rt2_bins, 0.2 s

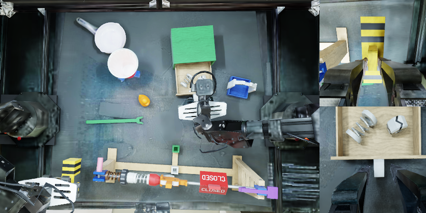R 76 -136 36, 53 5 -85, 8 -100 -1, 31. L -183 272 170, -8 1 -100, 4 100 1, 13. Camera -9 -22 846, 7 2 -100, 1 -100 -2

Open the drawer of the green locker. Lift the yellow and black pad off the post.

0 128 128 128 128 128 128 125 128 128 94 128 128 128 255
